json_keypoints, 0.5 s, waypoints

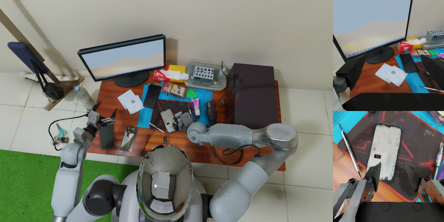R 433 -35 75, 43 31 -85, 60 -80 1, 44. L 415 325 277, 92 -27 -27, -28 -96 0, 92. Camera 19 5 1308, 36 2 -93, 10 -99 2
{"right": {"points": [381.3, -72.7, 176.3, 413.5, -9.5, 74.4, 451.9, -60.4, 75.0]}, "left": {"points": [304.6, 357.3, 309.7, 399.8, 271.2, 277.0, 431.0, 379.0, 276.7]}}

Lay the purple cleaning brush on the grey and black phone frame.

{"right": {"points": [392.7, -167.1, 171.3, 448.9, -123.1, 69.6, 460.9, -186.5, 69.3]}}
